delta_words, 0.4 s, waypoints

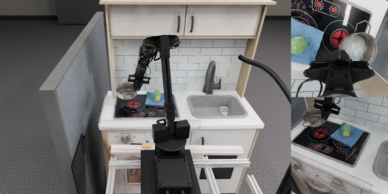R -35 498 884, -25 97 -6, -93 -26 -27, 6. Camera 576, 0 53 85, 100 -1 0

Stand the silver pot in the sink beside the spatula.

R right 133 up 3 near 85 tipnear 1 cw 13 close 6
